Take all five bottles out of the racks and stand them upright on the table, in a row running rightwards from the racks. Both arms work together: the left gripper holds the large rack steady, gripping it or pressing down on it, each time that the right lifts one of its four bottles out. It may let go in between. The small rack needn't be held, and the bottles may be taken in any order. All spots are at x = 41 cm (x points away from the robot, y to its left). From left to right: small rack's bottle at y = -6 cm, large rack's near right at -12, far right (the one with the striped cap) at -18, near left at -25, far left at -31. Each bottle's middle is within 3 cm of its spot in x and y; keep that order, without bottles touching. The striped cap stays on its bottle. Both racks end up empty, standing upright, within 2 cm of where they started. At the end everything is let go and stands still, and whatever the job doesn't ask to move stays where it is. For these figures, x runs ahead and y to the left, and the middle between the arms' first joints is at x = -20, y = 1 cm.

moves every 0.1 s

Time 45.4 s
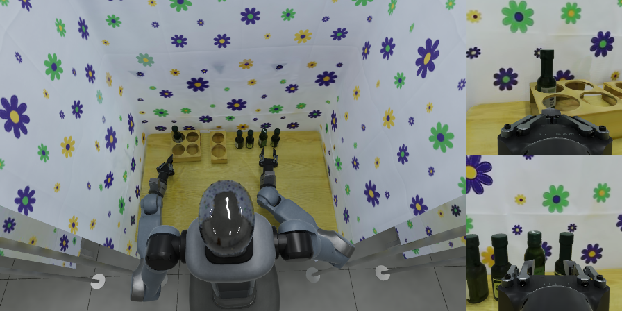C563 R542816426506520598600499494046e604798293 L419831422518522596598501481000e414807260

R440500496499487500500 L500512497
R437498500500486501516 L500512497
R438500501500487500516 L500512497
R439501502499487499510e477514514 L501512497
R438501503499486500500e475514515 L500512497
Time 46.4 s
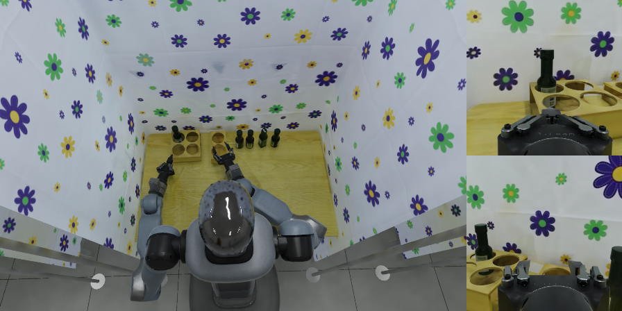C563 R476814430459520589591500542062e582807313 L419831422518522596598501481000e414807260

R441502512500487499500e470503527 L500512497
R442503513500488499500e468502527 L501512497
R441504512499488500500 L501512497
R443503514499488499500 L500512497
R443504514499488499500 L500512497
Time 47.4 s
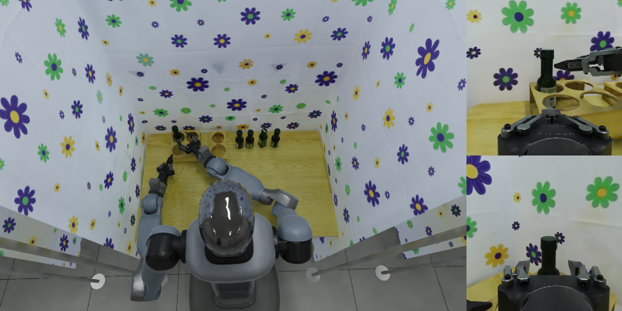C563 R428815443432520571572500569062e555801340 L419831422518522596598501481000e414807260

R499503503 L501512497
R501503500 L500512497
R500503500 L500512497
R501503500 L500512497
R501502500 L500512497
L500512497
R500502500 L501512497
R500502500 L500512497
L500512497
L500512497
L500512497
R493504507 L500512497
R488505512 L500512497
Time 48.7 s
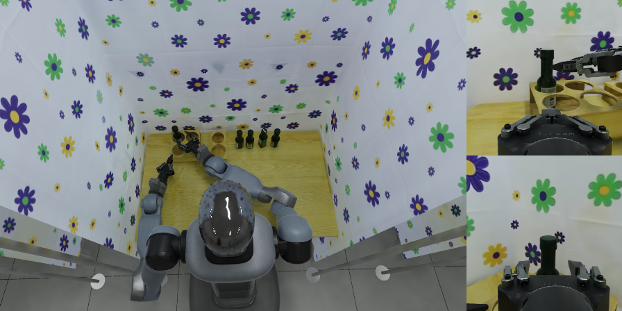C563 R426816445433520571572500569062e554800343 L419831422518522596598501481000e414807260

R491504510 L501512497
R494505509e496489514 L500512497
R493504509e497488516 L500512497
R494502509 L501512497
R495503507 L500512497
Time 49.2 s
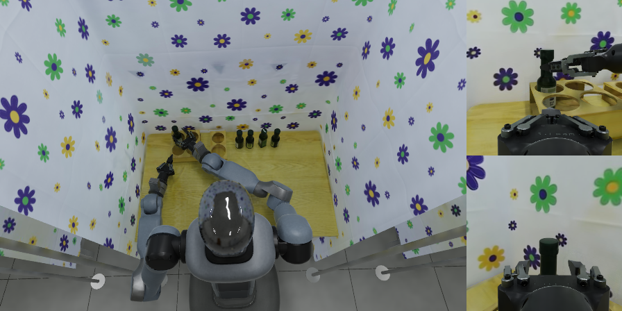C563 R422817449433521571572499569062e550796348 L419831422518522596598501481000e414807260

R495504504 L500512497
R496502505500499500486e498491510 L501512497
R496502505500499500486e499489512 L500512497
R498502507500500499491 L500512497
R499504505500501499460 L501512497
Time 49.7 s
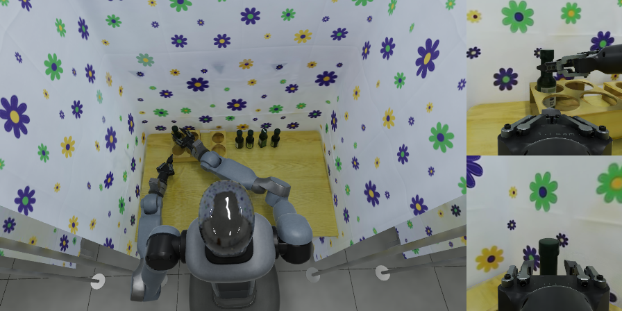C563 R420818452432521571572500569043e548793352 L419831422518522596598501481000e414807260

R498501501500500500460 L500512497
R499500500500500500463e501495505 L500512497
R500501501500500500470e502495505 L501512497
R501500501500500499471 L500512497
R502500501500500500471 L500512497
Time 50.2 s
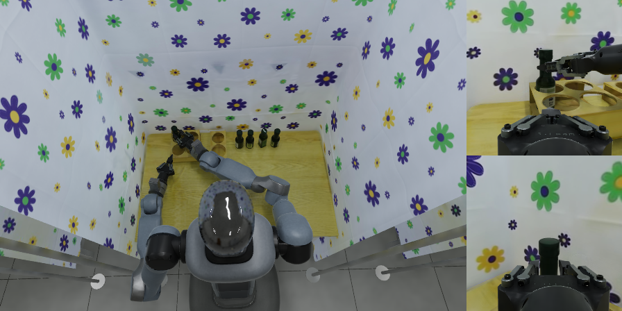C563 R419818452432521570572500569030e547792353 L419831422518522596598501481000e414807260

R502500501 L501512497
R502500501 L501512497
R502500501 L500512497
R502500501 L500512497
L501512497
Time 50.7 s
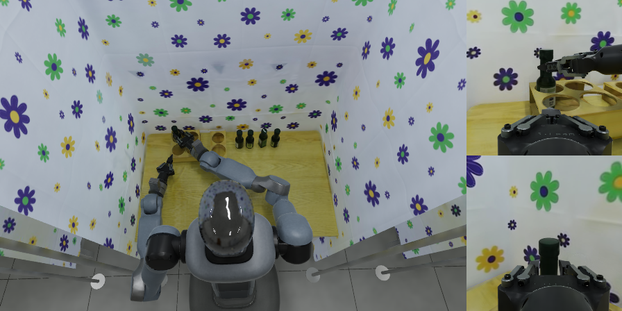C563 R419818452432521570572500569030e548791353 L419831422518522596598501481000e414807260

L500512497
L500512497
R501492499 L501512497
R502484498 L500512497
R501466498 L500512497
R499450498 L501512497
R500443497501501501490e510486513 L501512497
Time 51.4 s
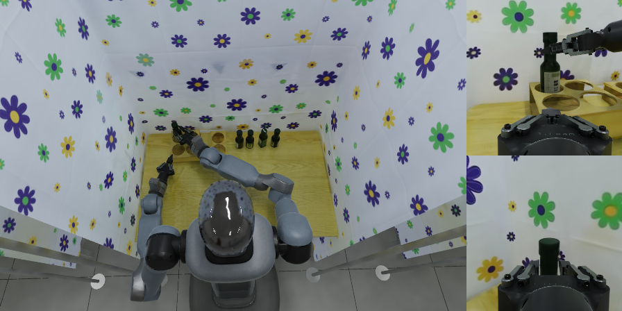C563 R422807452433523571573500568030e552790354 L419831422518522596598501481000e414807260

R503445496501502501490e510486513 L500512497
R517460492502506501490 L500512497
R530474489502510501490 L501512497
R544490483500514501490 L501512497
R552492481500517501490 L500512497
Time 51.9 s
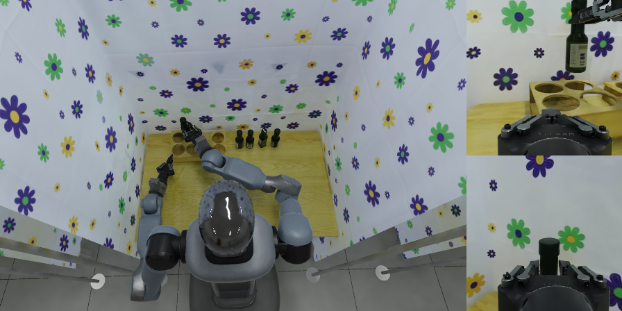C563 R439794448449522583585499552030e559792352 L419831422518522596598501481000e414807260

R555494479501518501490 L500512497
R555493479501519502490 L501512497
R556495479500519501490 L501512497
R557495480501519501490e511512481 L500512497
R559495482501519501490e510511480 L500512497
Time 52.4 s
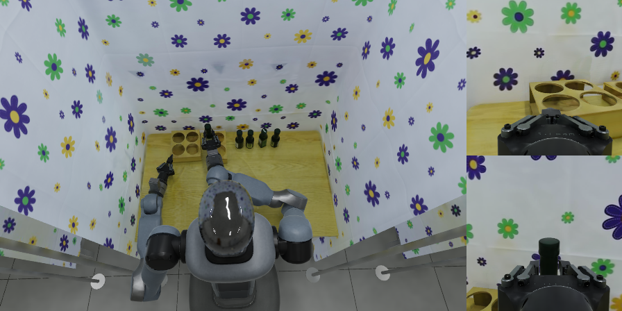C563 R471794438483522596599499517030e566801339 L419831422518522596598501481000e414807260

R558496482501519500490 L501512497
R558497483501517501490 L501512497
R560498486500516501490 L500512497
R563498489500514500490e512515464 L500512497
R561497491501512501490e513515459 L501512497
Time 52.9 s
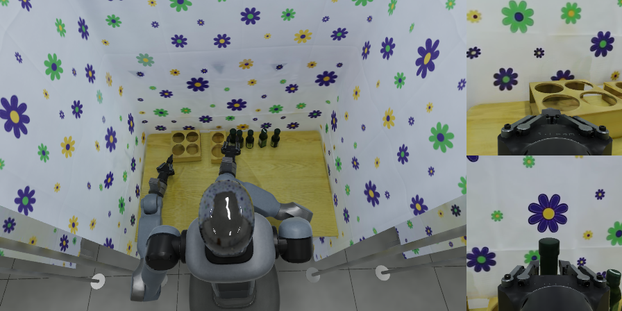C563 R503793431512521597599499487030e572806325 L419831422518522596598501481000e414807260

R564503492500510501490 L501512497
R564501495501508500490 L500512497
R564499498501505500490e531500463 L500512497
R562501500500503501490e530498458 L501512497
R566503500500503501490 L501512497
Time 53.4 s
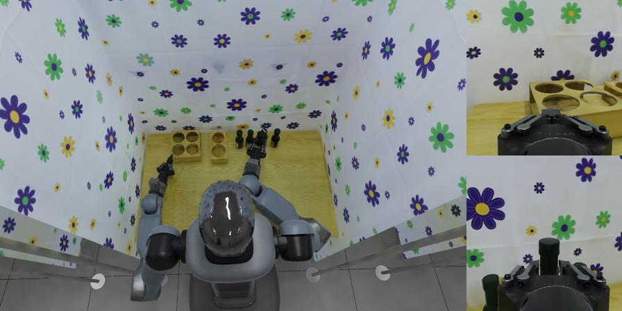C563 R536796430522522595597500477030e588806307 L419831422518522596598501481000e414807260

R565501501 L500512497
R565501503 L500512497
R564501505501502499490e535478470 L501512497
R555506515e520486480 L501512497
R546513524 L500512497
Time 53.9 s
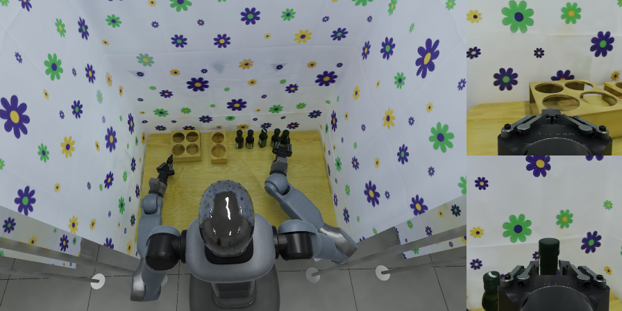C563 R566799434523521595597500476030e606796296 L419831422518522596598501481000e414807260

R533521535 L500512497
R521525543 L501512497
R510531533 L501512497
R507536520 L500512497
R502532509e487510501 L500512497
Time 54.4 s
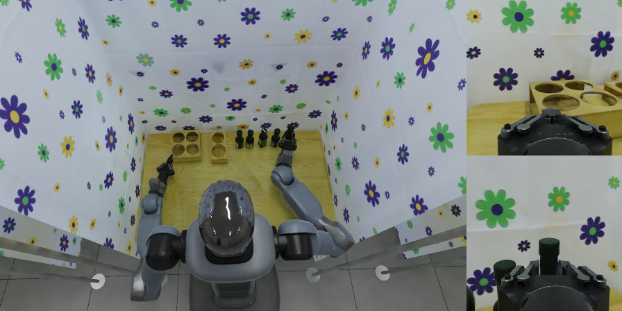C563 R574814448524521595597499475030e604797301 L419831422518522596598501481000e414807260

R501522503e489509498 L501512497
R501513501 L501512497
R501510501 L500512497
R500505501 L500512497
R499502500 L501512497
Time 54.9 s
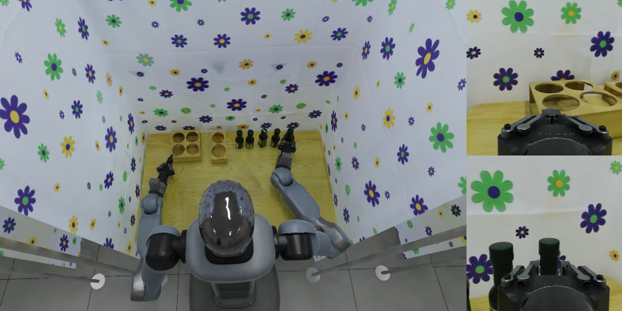C563 R575820449525521595597499475030e602799300 L419831422518522596598501481000e414807260

L501512497
L500512497
L500512497
L500512497
L501512497
L501512497
R499500500500500500518 L500512497
R499500501500500500518 L500512497
R500500500500500500515 L501512497
L500512497
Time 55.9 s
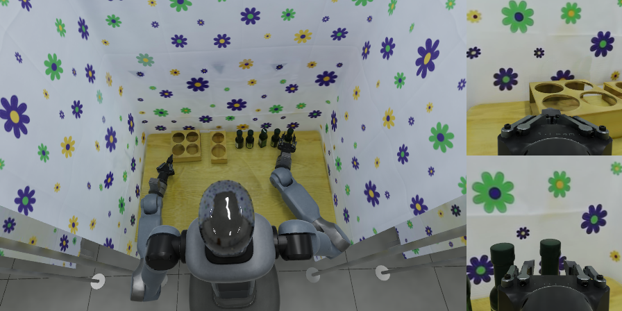C563 R574819449525521595597499475046e602799300 L419831422518522596598501481000e414807259

R499499495 L500505497
R498498490 L501498497
R495495481 L500487493
R494493474 L499476491
R491491468 L496476482501500501525
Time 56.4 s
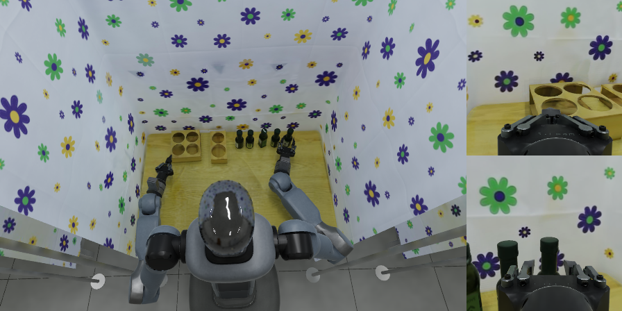C563 R572817440525521595597500475047e603798295 L418825418518525595598500481003e413805256

R491489465 L495483472501500500525
R491491472500500500523 L496493473500500500540
R493494480500500500523e501499485 L498493480500501500531
R496498490499499500515 L500496490500501500519
R499500497 L499498497500500501507
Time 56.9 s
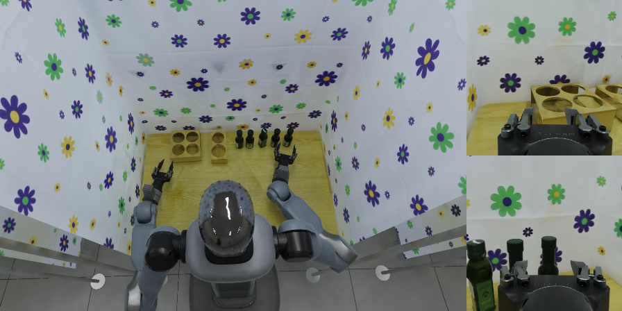C563 R569814430525521595597499475069e605796288 L417822409518524595598500481048e413801247

hold
hold
hold
hold
hold
hold
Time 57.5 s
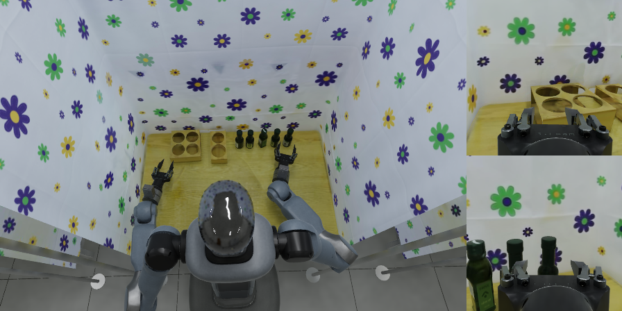C563 R569814430525521595597499475069e605796288 L417822409518525595598501481049e413800247

hold
hold
hold
hold
hold
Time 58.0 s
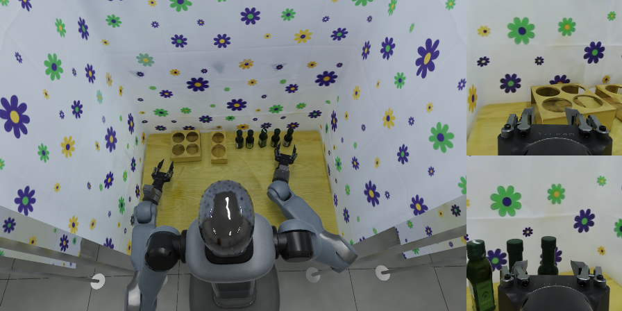C563 R569814430525521595597499475069e605796288 L417822409518525595598501481049e413800247

hold
hold
hold
hold
hold
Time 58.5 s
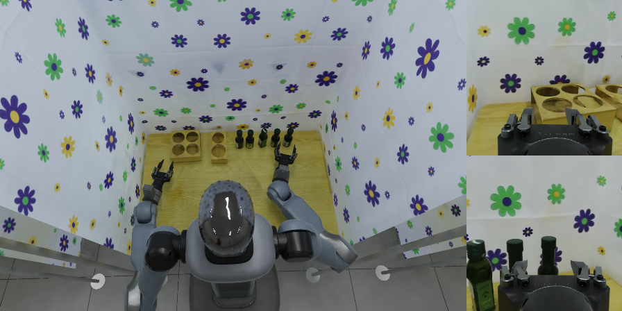C563 R569814430525521595597499475069e605796288 L417822409518525595598501481049e413800247

done
